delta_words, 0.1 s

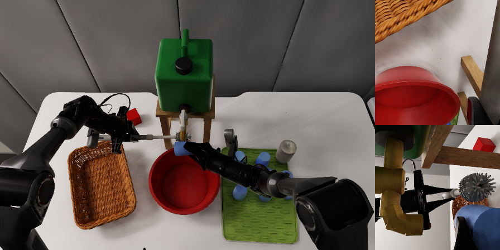R -7 704 365, -82 18 54, 20 98 -2, 37. L -184 736 425, 41 90 14, 7 -18 98, 14. Camera 896, -2 84 54, 100 2 0

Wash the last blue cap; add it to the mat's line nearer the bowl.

R right 0 tipaway 0 close 37 L left 14 down 3 near 5 tipnear 1 tipright 1 close 14
